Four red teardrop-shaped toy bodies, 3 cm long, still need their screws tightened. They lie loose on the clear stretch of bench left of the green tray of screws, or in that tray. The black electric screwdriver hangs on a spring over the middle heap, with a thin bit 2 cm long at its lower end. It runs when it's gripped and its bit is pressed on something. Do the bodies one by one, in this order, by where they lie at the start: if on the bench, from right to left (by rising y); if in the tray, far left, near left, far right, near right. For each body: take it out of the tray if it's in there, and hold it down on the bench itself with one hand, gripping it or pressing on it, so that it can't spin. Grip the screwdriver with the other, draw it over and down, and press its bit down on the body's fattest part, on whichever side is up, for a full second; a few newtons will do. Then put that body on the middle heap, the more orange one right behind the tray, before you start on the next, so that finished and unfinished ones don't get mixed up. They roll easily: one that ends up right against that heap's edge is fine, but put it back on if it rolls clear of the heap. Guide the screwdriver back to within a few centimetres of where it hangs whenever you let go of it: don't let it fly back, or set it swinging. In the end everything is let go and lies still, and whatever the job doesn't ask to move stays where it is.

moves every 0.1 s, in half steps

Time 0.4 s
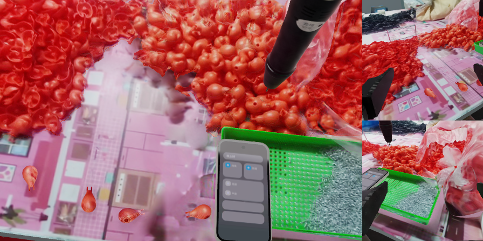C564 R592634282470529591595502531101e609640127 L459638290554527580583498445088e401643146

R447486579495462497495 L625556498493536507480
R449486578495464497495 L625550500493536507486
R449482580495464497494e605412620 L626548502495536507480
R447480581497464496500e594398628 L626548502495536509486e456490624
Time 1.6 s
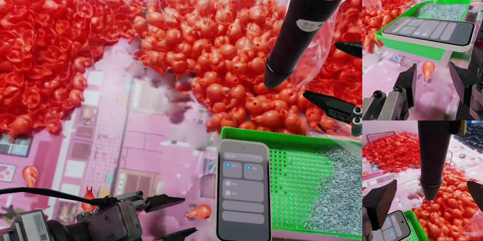C564 R554624327422537550555502584083e627623203 L521666292584541536539499408038e397648199

R430498549500498500477
R445498536500500500482 Le487486510
R477500520500500500460 Le487486510
R493498507500500500460e501490506
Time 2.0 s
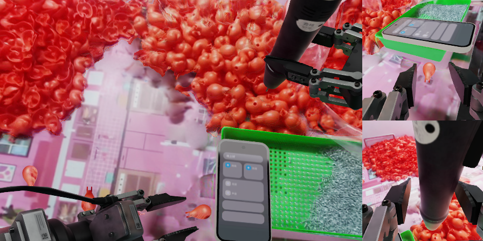C564 R542624335421537549554502584045e621624212 L522666292584540536539499408038e396646201

R503500504500502500460e506490499
R502500502500500500463
R502500502500500500463
R502498502500500500463
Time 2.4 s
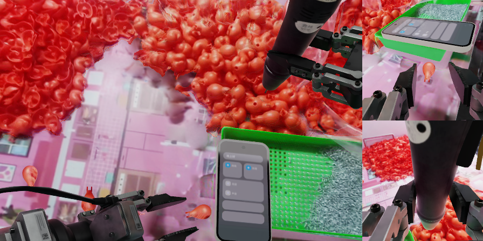C564 R542624335421537549554502584037e622623212 L522666292584540535539499408038e396646201

hold
hold
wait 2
L511512504
L524526511
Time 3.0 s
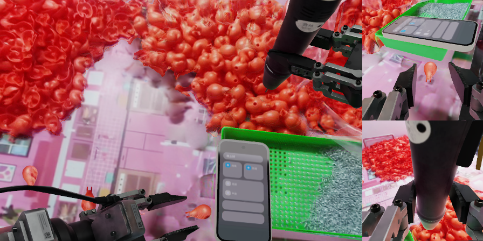C564 R543624335421537549554502584037e622623213 L523667293584540536539499408038e397647202

L534534511
L534534511
Re512482496 L525528508e514506516
Re514480496 L517524506e506500515
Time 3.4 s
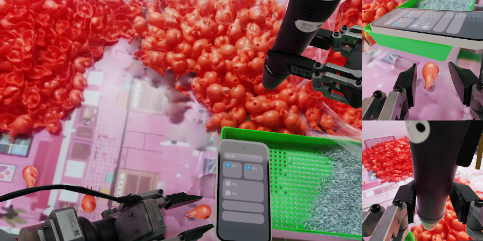C564 R542624335421536549554503584037e623622212 L528673295584540536539499408038e401649204

R483514478498500500490 L508514503500500500461
R459522457495500505490 L504506499500500500461
R442530436491500507490 L504498499500500500473
R435532429491498507490 L504498499500500500483
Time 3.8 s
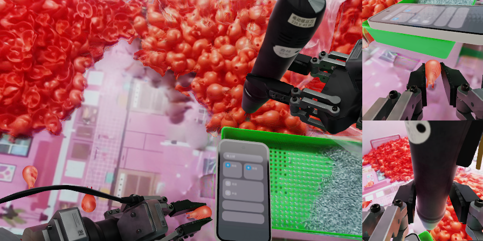C564 R535628327420536549555508583037e624625207 L529675295584541536540499408018e401649205

R432534425491498507490e518510457 L494492511498488502483
R430532423491498509490e520502459 L483486523497476505483e498502488
R444538435493498507490 L479488523498472502490e500504484
R454542448493498505490 L479496523500472502490
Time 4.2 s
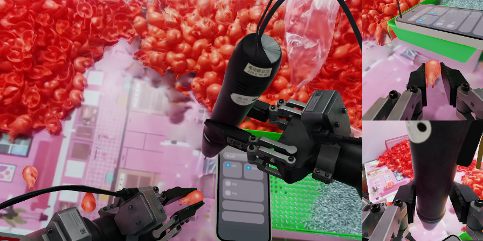C564 R524635314418534547554515583038e626628199 L525673301575543550555500417018e402650203

R471542466 L480510517498474500490
R483542478e511490490 L486512516498476498490
R488538488e514482496 L491510507498486500490e498500498
R493532491 Le484484513
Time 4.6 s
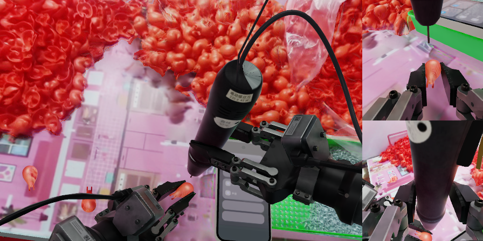C564 R521641312418533546554517583038e627628197 L522675304568543559566499425018e404653200

R495518493
R497512492
R497510494
R497510494
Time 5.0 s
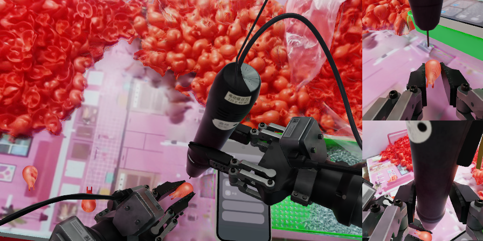C564 R521642311418533546553517583038e627628197 L522675304568544559566499425018e402651201

R497508494
R497504494
R497502496
hold
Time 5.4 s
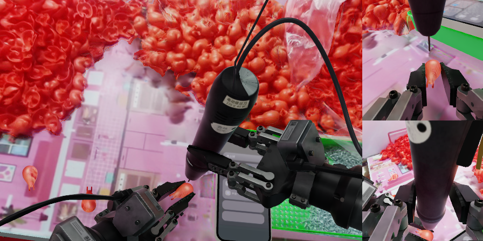C564 R521643311418534546553517583038e628628197 L522675304568544559566499425018e402651201

hold
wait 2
R501508496 L500502500
R501518492 L500504500
R501522492
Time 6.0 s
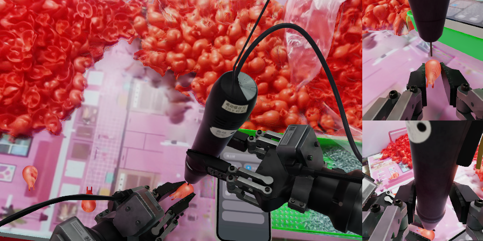C564 R521645310418533546553517583038e628628196 L522675304568544559566499425018e402651201

R499522496 Le486484514
R500520498e504490501 Le483480519
R500520498e507488503
R502512500
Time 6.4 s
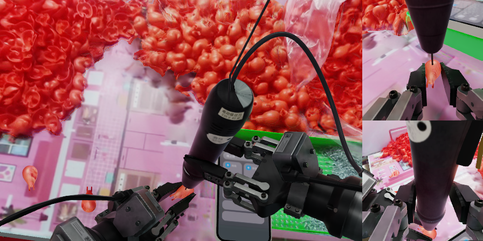C564 R520647309417533546553517583038e629627196 L522675304568544559566499425018e400649203

R502512500
R502512500
R502512500
R502512500
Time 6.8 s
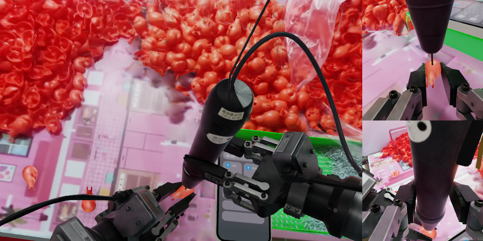C564 R520647309417533546553517583038e629626196 L522675304568543559566499425018e400649203

R502512500
R502512500
R502512500
R502512500
R502512500
R502512500
R502512500
R502512500
R502512500
R502512500
R513478508499500496490
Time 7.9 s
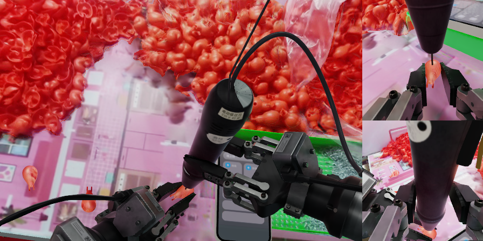C564 R520646309417533546553517583038e629626196 L522675304568543559566499425018e400649203

R524444515
R547414528503500493490 L505472507
R562404535505500493490 L510444515e498482539
R596432548508500489490 L522412527e506482556
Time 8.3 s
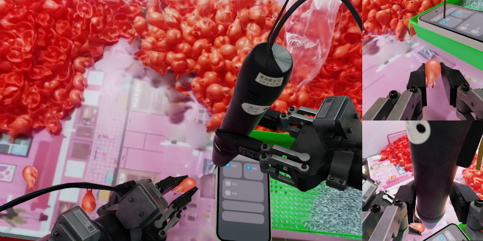C564 R530632314419537545552514584038e631619199 L523670306567546559567498425018e401648208

R621462555510500484490 L529400532506498499490
R639484562507504481490 L543418546506488497490
R639486562507504481490 L555438557503480495490e572520562
R619488553508504485490 L566466567501472496490e589518570
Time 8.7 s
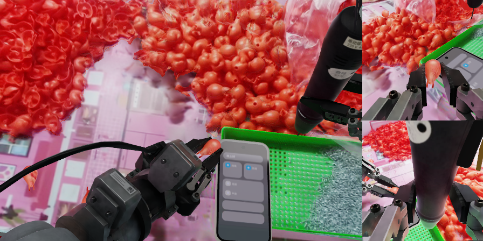C564 R555629324424545546553503585038e634610201 L531658317559544568576499435018e413651219

R599490544506502489490 L570480579504468497490
R556492526503502493490 L578492575502468498490
R520494515 L572494578502466498490
R501496504 L570496577502468498490e619490555
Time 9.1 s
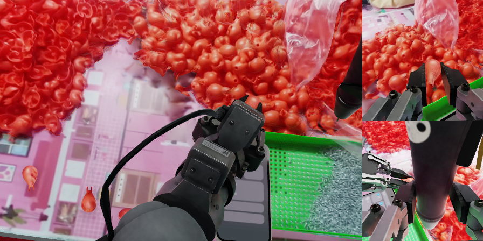C564 R565628328426548548554499584037e634607203 L545657333540543581590499456018e439656228

R501498504 L568500575502470498490e608472561
R501498504 L547514556502480500490
R501498504e504488499 L533532532500490500490
Re506486497 L511546521e503484522
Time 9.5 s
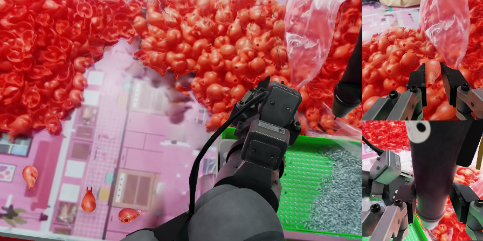C564 R565628328426547548554499584037e634607203 L553662342530543585595499467018e453653235

R504498499 L510542511e488480526
L501520508502500502514
L501502504502500500514
L504490501502500498512
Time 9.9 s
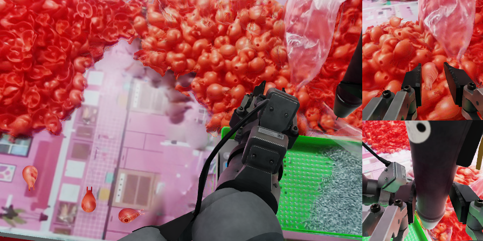C564 R565628328426548548554499584037e634606203 L554667344529543586595499468028e452650238

L502490502
L502492502
L502492502
L502492500
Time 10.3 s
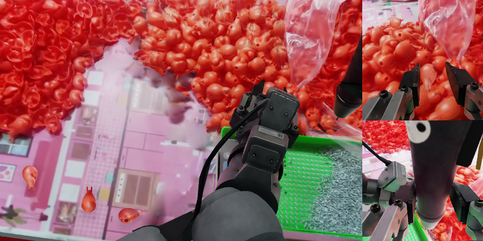C564 R565628328426548548554499584037e635606203 L554667344529542586595499468030e452650238

L502494500
hold
hold
hold
R489502494500500502490 L499474492
